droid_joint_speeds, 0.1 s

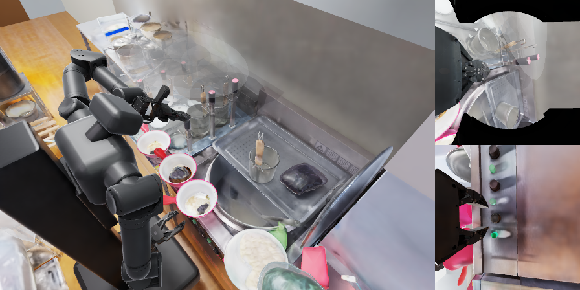R joints 19 -20 59 -53 -155 65 84, 154 -125 -68, 100 1 2, -1 100 1, 59. L joints 63 108 54 -153 111 4 62, 417 132 260, 81 -21 -55, -25 -97 0, 0. Camera -37 -647 1078, 42 51 -76, 77 -64 0

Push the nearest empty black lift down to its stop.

[0.00, 0.00, 0.00, 0.00, 0.00, 0.00, 0.00, 0.45, 0.44, 0.17, -0.26, 0.16, -0.64, -0.28, -0.01, 1.00]
